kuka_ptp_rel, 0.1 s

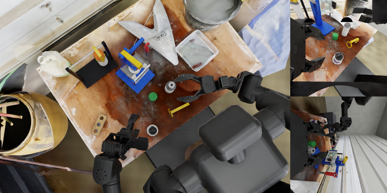R joints 41 -39 5 -137 -20 -5 33, 279 -31 174, 43 90 -8, 90 -43 3, 75. L joints 38 54 22 -137 -21 -16 -67, 259 202 71, 23 -51 -83, -69 51 -50, 78. Camera 226 175 1210, 10 -7 -99, -57 -82 0

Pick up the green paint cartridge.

R: GRIP(74.8)
L: PTP_REL {A1 1.78, A2 0.01, A3 2.28, A4 -1.45, A5 -1.77, A6 -1.92, A7 -1.43}
L: GRIP(79.5)
